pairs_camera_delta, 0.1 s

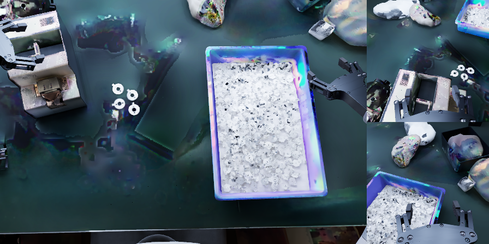R 304 -107 784, -39 -63 67, 91 -39 16, 71. L -304 -154 732, 65 -26 71, 53 83 -17, 71. Camera 899, 6 -22 -97

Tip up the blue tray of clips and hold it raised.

R: position x=+22 y=+32 z=+9 rotation rx=+0.6 ry=-1.2 rz=-3.9 | L: position x=+44 y=+15 z=+5 rotation rx=-3.1 ry=+2.7 rz=+16.6
